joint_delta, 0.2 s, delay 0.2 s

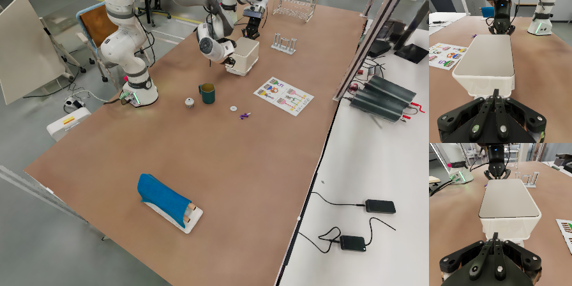R joints 4 16 40 -141 103 155 -145, 330 -96 85, 0 73 -68, 100 -2 -2, 0. L joints -67 10 25 -147 -106 144 144, 334 142 87, 2 -72 -69, -100 -4 1, 0. Camera 861 -1148 858, -32 50 -81, 86 50 -3

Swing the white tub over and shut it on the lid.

R500494504495516493471500 L501495499490486479532499
